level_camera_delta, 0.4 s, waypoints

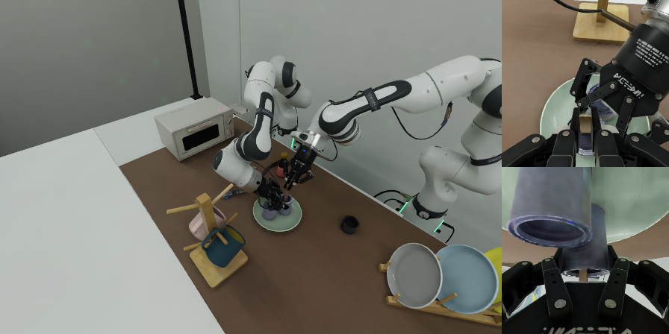R 143 724 599, 74 67 0, 0 0 100, 55. L 145 632 599, -48 70 -53, -74 1 68, 14. Camera 787, 0 66 75, 100 0 0

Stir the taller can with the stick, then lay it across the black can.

R500502499501500500460 L522507489500500500487
